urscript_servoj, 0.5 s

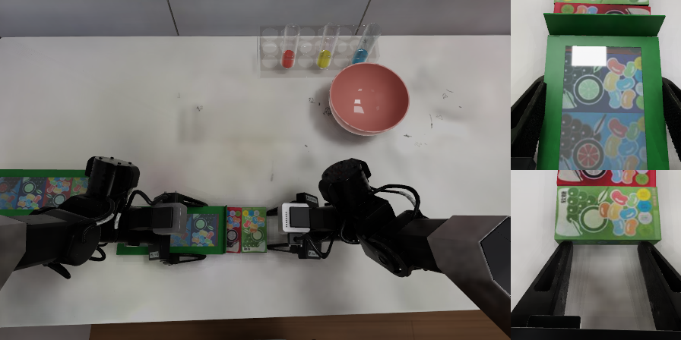R joints 35 120 -44 -25 38 -41, 263 -20 14, 1 79 -61, 100 -2 0, 52. L joints -18 114 -40 -8 -48 63, 266 113 16, -1 -80 -60, -100 1 -1, 87. Camera 183 14 622, 30 -1 -95, -2 -100 0
servoj([0.6122, 2.0874, -0.7725, -0.4276, 0.6599, -0.7224]) # right
rq_move(119) # right
servoj([-0.3124, 1.9893, -0.7005, -0.1466, -0.8392, 1.0980]) # left
rq_move(30) # left

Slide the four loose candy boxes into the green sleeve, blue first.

servoj([0.6561, 2.1115, -0.8140, -0.4398, 0.6345, -0.6835]) # right
rq_move(123) # right
servoj([-0.3143, 1.9925, -0.7031, -0.1367, -0.8270, 1.0960]) # left
rq_move(36) # left
